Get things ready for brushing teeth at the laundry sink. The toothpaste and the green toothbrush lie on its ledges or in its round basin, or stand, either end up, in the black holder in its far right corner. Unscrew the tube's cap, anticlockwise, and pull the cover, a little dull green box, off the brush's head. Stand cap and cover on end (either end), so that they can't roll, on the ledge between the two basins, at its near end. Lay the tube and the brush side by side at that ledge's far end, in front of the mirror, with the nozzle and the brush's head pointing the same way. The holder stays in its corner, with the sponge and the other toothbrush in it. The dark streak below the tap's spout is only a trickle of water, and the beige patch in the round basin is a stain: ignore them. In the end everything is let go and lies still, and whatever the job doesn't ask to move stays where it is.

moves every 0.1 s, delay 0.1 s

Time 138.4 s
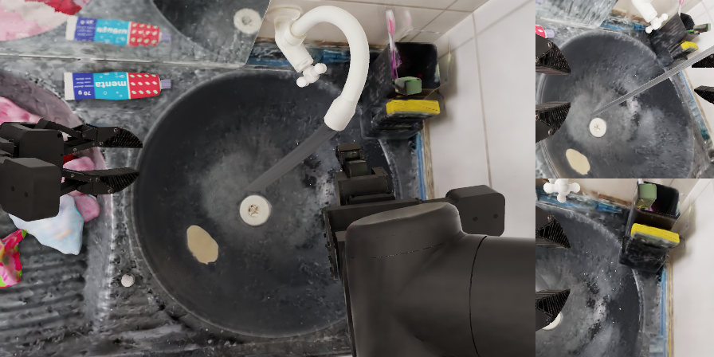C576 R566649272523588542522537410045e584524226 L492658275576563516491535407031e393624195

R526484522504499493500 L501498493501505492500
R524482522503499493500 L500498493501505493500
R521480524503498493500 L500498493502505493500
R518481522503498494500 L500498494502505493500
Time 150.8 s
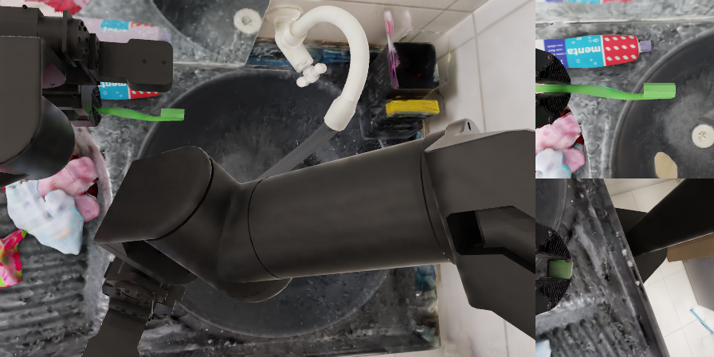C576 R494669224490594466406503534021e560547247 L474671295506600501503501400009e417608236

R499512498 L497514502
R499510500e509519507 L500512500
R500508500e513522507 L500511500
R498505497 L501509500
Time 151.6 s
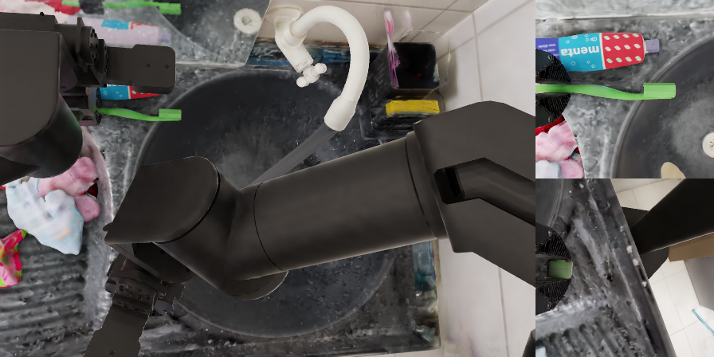C576 R494676224490593466406503534021e566559251 L474678296504600501503501400009e419607237

R499504497 L499507500
R500502499 L500505500
Re505507501 L501502499
Re505507501
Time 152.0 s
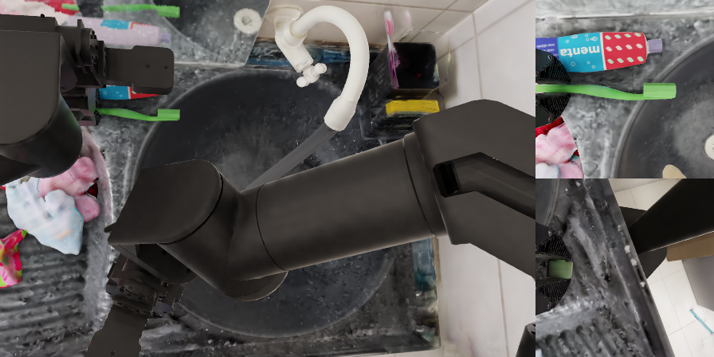C576 R494676223490593465406503534021e567562252 L473680296503600501503501400009e419608237

R499500498
hold
hold
hold
R500500500500500500517 L500501499500500500514
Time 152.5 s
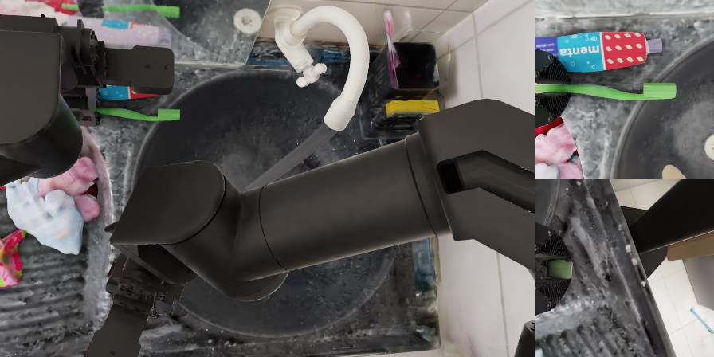C576 R494677223490593465406503534021e568564252 L473680296503600501503501400009e419608237

R499500500500500500517 L500500499500500500513
R499500500500500500514 L500500500500500501510
R500500500500500500506
hold
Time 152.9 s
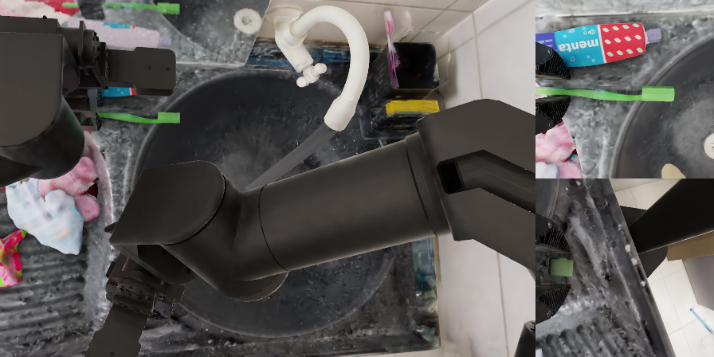C576 R494677223490593465406503534035e568564252 L474680296503600501503501400019e420608237

hold
hold
hold
R500484501 L498485500
R501467502 L498469500
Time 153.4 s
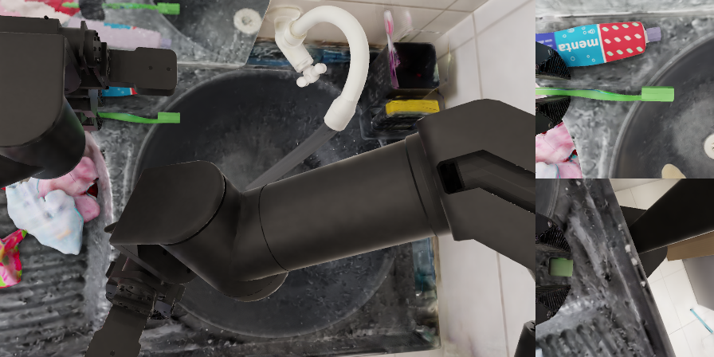C576 R494676223490593465406503534036e569563252 L474679295503600500503500400019e419607237

R499459502501500501524 L499460500501500500540
R499459497501500501524 L499460496501500500540
R498461491501499501517 L498462491501500500530
R498462488501499501506 L498462489501500500512e489469503
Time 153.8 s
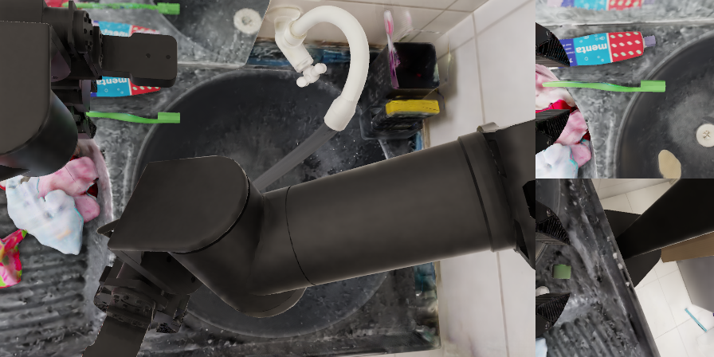C576 R494661221490593464406503535057e572554249 L474665293503600499504499400053e417600239

R499477493 L498477494e493477503
R499492499 L498489502
L498499501
hold
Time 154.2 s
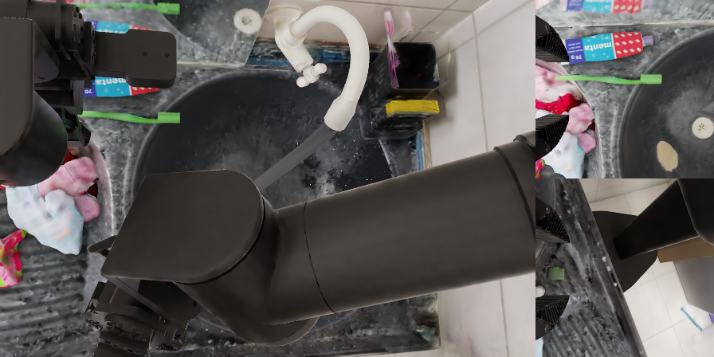C576 R494653219490593465406503534060e574549247 L474658291503600500503500400060e415594239

L499498501
L499498501
hold
hold
hold
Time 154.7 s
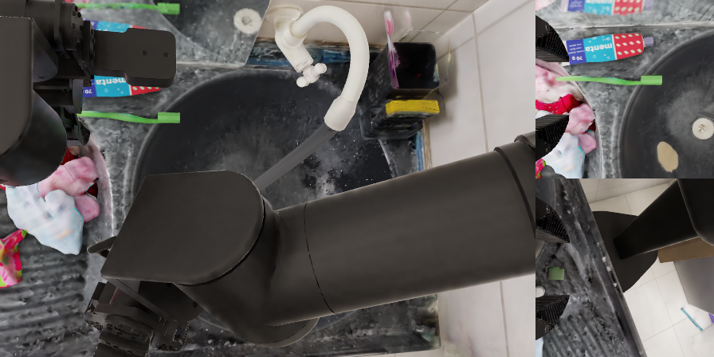C576 R494653219490593465406502534060e574549247 L473657291503600500503500400060e415593239

hold
hold
hold
hold
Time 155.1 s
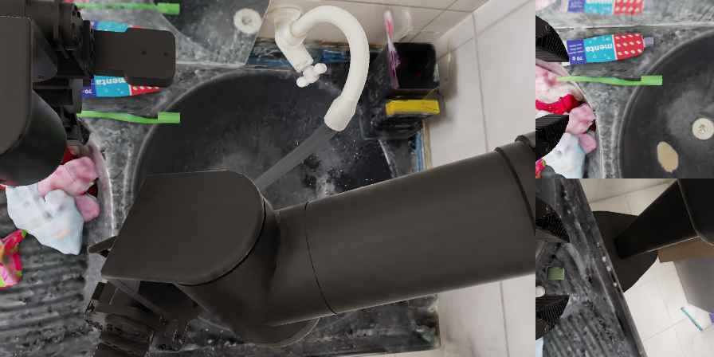C576 R494653219490593465406502534060e574549247 L473657291503600500503500400060e415593239

hold
hold
hold
hold
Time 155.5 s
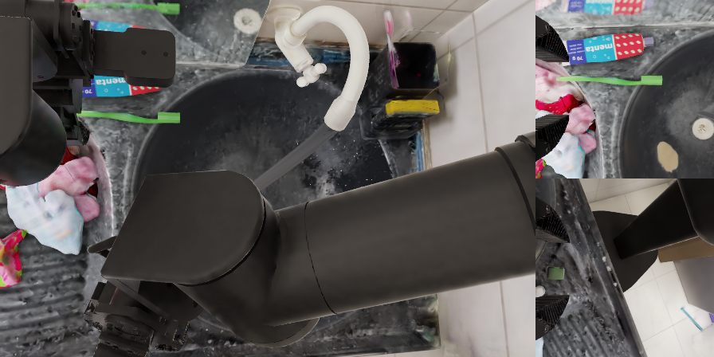C576 R494653219490593465406502534060e574549247 L473657291503600500503500400060e415593239

hold
hold
hold
hold
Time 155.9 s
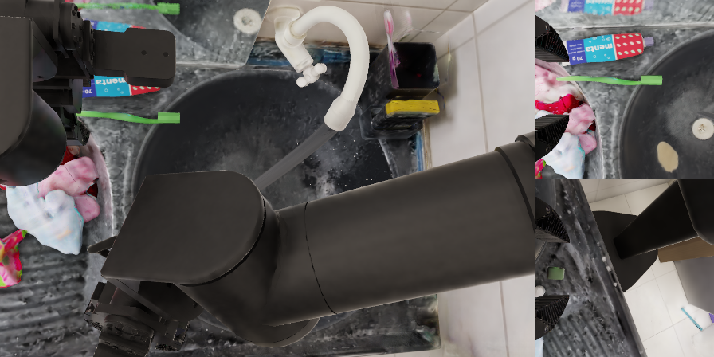C576 R494653219490593465406502534060e574549247 L473657291503600500503500400060e415593239

done
